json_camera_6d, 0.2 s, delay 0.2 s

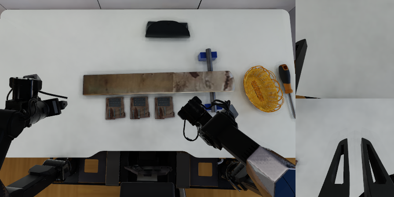R 197 96 768, 15 6 99, 55 83 -13, 15. L -322 25 724, -4 -11 99, 98 -18 2, 94. Camera 840, 0 -14 -99
{"right": {"position": [0.197, 0.096, 0.768], "rotation": [0.825, -0.558, -0.089, 0.546, 0.828, -0.129], "gripper": 0.015}, "left": {"position": [-0.322, 0.025, 0.724], "rotation": [-0.175, -0.978, -0.117, 0.984, -0.178, 0.021], "gripper": 0.094}}

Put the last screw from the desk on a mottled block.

{"right": {"position": [0.241, 0.125, 0.766], "rotation": [0.966, -0.199, -0.167, 0.177, 0.974, -0.139], "gripper": 0.016}, "left": {"position": [-0.322, 0.025, 0.724], "rotation": [-0.175, -0.978, -0.117, 0.984, -0.178, 0.022], "gripper": 0.095}}
